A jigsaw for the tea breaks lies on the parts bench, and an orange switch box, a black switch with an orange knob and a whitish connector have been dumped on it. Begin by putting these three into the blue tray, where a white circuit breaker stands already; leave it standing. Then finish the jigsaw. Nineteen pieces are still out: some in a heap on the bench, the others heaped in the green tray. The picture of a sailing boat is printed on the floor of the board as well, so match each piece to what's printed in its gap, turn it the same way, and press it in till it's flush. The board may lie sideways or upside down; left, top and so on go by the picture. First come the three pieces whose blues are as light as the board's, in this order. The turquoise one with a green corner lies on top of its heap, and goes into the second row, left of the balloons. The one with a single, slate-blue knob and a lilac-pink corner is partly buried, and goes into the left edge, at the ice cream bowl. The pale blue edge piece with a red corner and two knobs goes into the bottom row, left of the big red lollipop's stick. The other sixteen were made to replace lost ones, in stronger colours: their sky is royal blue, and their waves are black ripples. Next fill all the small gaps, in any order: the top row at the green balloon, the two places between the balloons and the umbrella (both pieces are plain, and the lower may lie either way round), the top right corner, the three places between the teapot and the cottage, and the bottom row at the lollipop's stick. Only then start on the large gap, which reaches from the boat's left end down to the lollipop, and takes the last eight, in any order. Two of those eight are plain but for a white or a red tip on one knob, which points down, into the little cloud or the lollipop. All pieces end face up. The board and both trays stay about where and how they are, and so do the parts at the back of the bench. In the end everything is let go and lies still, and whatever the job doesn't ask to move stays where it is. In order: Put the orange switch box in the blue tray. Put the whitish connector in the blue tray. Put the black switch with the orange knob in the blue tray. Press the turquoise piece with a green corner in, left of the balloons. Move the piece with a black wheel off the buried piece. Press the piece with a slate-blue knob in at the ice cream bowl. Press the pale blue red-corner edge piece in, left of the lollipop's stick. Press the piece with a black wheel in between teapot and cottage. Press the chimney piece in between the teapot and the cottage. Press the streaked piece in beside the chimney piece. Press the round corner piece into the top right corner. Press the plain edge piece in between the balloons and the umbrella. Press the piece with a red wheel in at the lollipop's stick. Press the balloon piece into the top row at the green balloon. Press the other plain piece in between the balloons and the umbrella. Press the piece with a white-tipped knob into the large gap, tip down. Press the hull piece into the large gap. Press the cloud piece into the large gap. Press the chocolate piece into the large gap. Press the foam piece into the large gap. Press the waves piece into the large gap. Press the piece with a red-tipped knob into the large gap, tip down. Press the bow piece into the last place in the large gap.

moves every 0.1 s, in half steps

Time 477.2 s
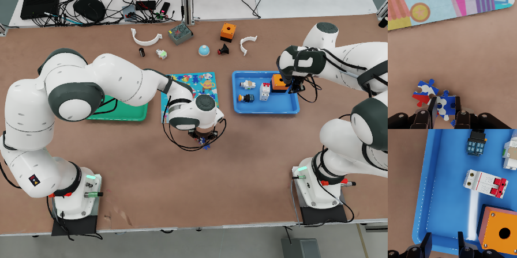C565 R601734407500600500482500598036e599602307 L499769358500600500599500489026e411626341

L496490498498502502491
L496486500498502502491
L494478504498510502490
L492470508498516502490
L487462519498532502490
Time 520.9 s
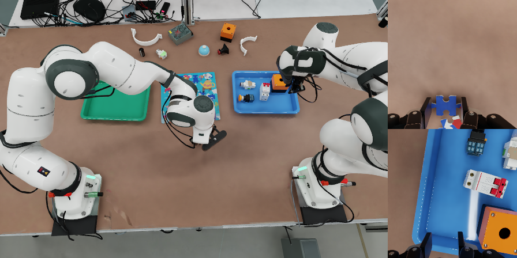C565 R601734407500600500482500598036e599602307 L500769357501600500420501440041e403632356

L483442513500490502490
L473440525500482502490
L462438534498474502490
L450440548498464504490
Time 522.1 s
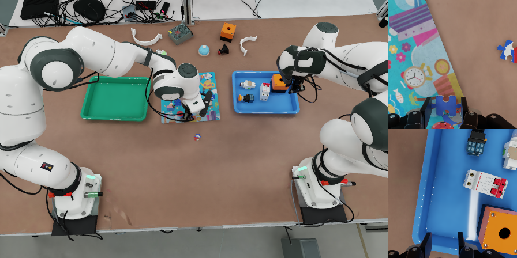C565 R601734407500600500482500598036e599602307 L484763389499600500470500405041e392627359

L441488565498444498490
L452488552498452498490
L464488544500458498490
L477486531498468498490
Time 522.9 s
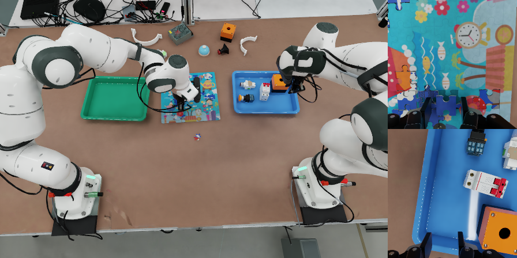C565 R601734407500600500482500598036e599602307 L472767404498600501504501400041e390627361

L506482494496494496490
L506482492496494496490
L506482492496494496490
L506482492496496496490
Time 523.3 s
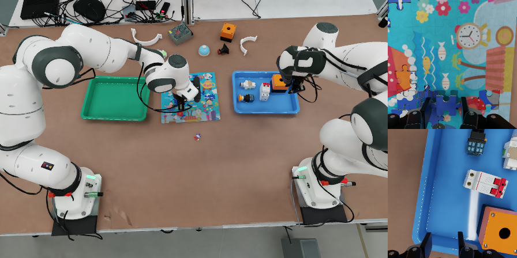C565 R601734407500600500482500598036e599602307 L473767403499600500506500400041e390627361

L504482494
L502484496
L498484498
L496486498
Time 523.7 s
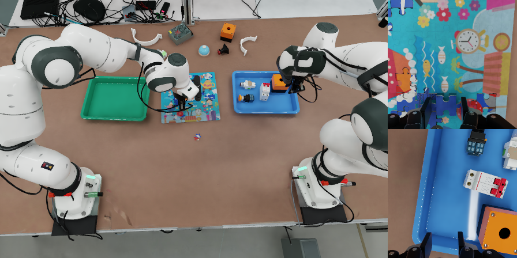C565 R601734407500600500482500598036e599602307 L474766403500600499507499400041e390627361

L494490498
L492496496
L490502494
L490504494
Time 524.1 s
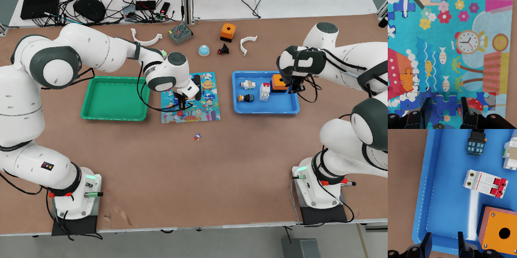C565 R601734407500600500482500598036e599602307 L474764403500600500506500400041e389626360

L492504496
L494502498
L496500502
L498498502
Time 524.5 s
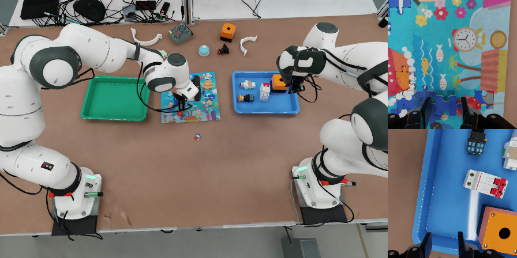C565 R601734407500600500482500598036e599602307 L473765403500600499506499400041e389626360

hold
hold
hold
hold
Le500500500
Le500500500
Le500500500
Le500500500
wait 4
L500504500
L500508502
L500512502
L502516502
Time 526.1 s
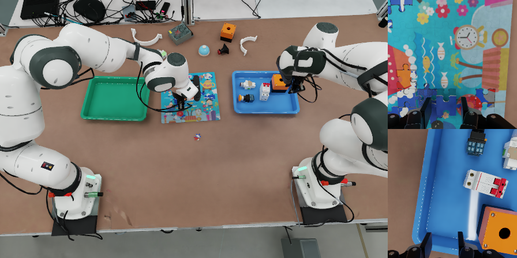C565 R601734407500600500482500598036e599602307 L473765403499600499507499400041e389626360

L504518502
L508518500
L510518500
L512518501
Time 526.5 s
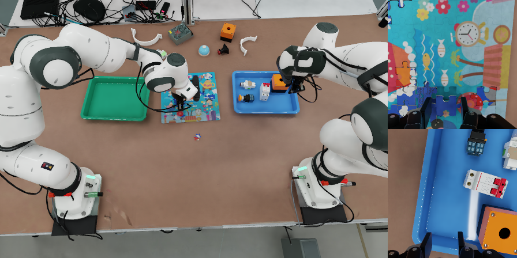C565 R601734407500600500482500598036e599602307 L472766403499600499507499400041e389626360

L512518501
L512518503
L514518503
L514518503
L514516501
L514516503
L514514505
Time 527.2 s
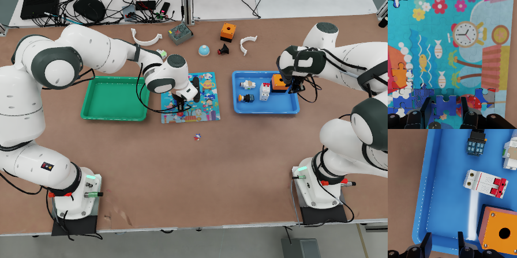C565 R601734407500600500482500598036e599602307 L472767402499600499506499400041e390626360

L510510506
L508504510
L506500510
L504498508
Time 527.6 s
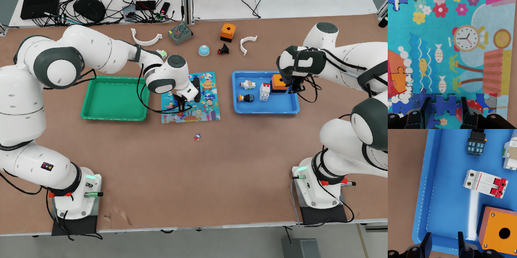C565 R601734407500600500482500598036e599602307 L473768403500600499507499400041e390628361

L500500504
L498500502
hold
hold
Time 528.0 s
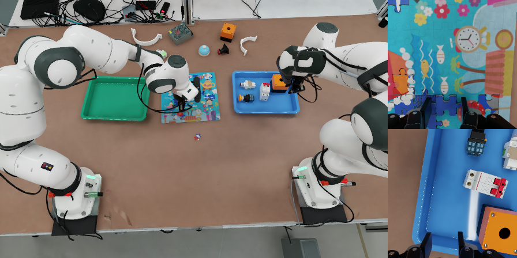C565 R601734407500600500482500598036e599602307 L474768403500600499506499400041e390628361

hold
L498498500500498500514
L498498498500498500507
L498498498500498500507
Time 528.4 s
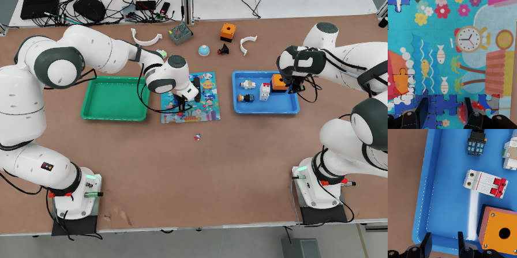C565 R601734407500600500482500598036e599602307 L474768403500600499506499400049e390628361

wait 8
L498496500
L498492498
L498488498
L498484500
L498482500
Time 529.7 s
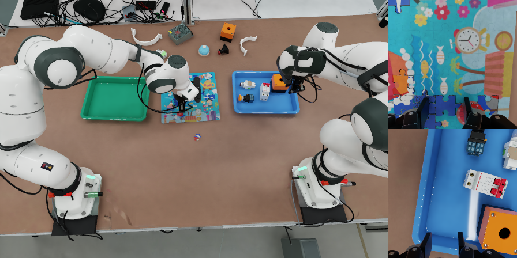C565 R601734407500600500482500598036e599602307 L474768403500600499507499400047e390628361

L496482500
L494486500500500502460
L494488500500500502460
L492492500500500502460
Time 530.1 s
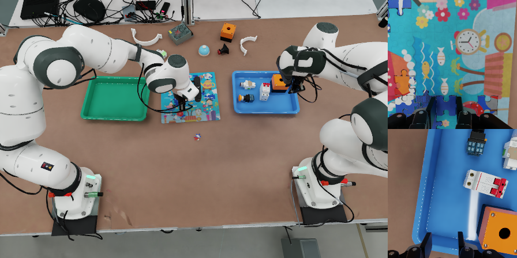C565 R601734407500600500482500598036e599602307 L474767403500600500507500400021e390628361

L492494500500500502477
L494498500500500502493
L494502500
L494504500
L494506500
L494508500
L494510500
L494510500
L494510500
L494508500
L496508498
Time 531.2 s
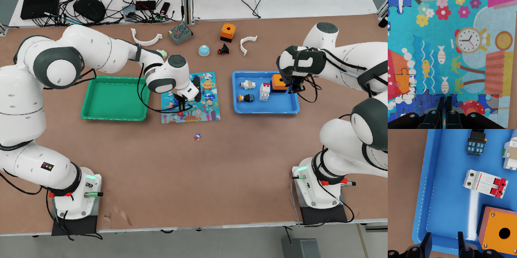C565 R601734407500600500482500598036e599602307 L474767403500600500507500400006e390628361

L496508498
L498508498
L498508498
L498508498
L498506498
L498506498
L498506498
L498506498
L498506498
L498506498
L498506498
L500506500
L500506500
L500508500500494500494
L500508500500486500514
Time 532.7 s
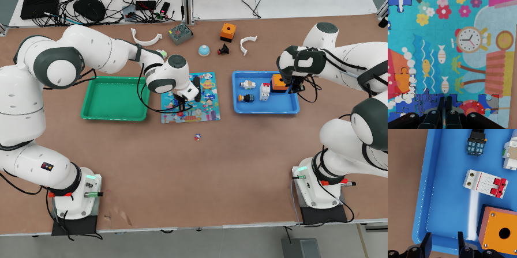C565 R601734407500600500482500598036e599602307 L474768403500600500508500400004e390628361

L500510500500502500500
L500510500498520500500
L502506500498514498491
L502508498498502498486
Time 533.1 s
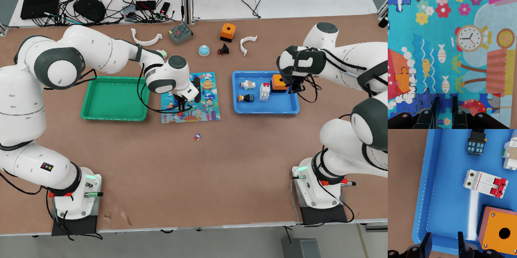C565 R601734407500600500482500598036e599602307 L473768404499600501506501400013e391628361

L502504498498498498486
L502502500
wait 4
L502496500
L500490500
L500484498
L502476496
L505468488498492498494
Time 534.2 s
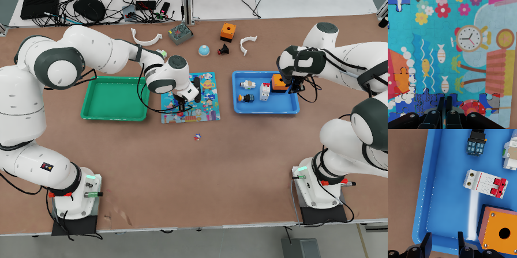C565 R601734407500600500482500598036e599602307 L473768403499600501506501400006e391628361

L509458480498488498514
L518452463498478498500
L522444447498470498500
L529442429498460500491
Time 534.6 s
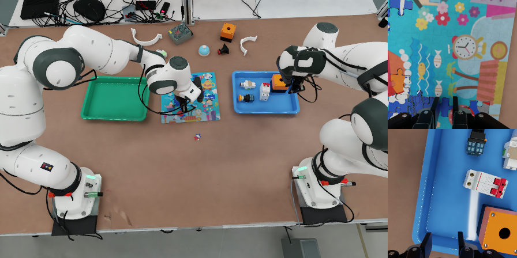C565 R601734407500600500482500598036e599602307 L476766400500600500518500402020e391627359

L532444415498454500486
L536448403500448502515
L539454396500442502528
L541464394500440502527
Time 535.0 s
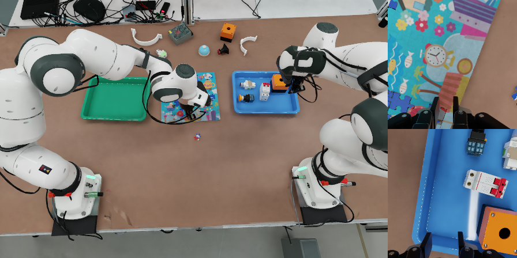C565 R601734407500600500482500598036e599602307 L483763386500600499543499410027e395624354

L539472396500438502514
L536480403500440500500
L536484411500442500500
L533490425500450498500
